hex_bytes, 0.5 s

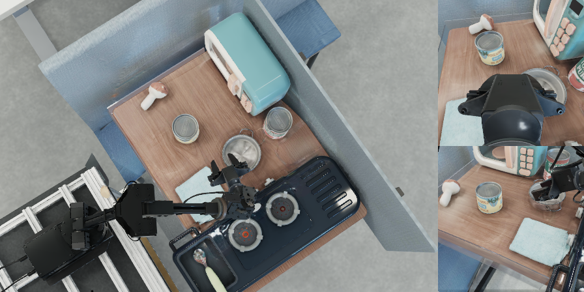R 14 1396 193, -31 62 72, 93 1 38, 34. Camera 1475, 0 99 17, 100 0 0

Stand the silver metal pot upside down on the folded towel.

7B683889E7F488180955B
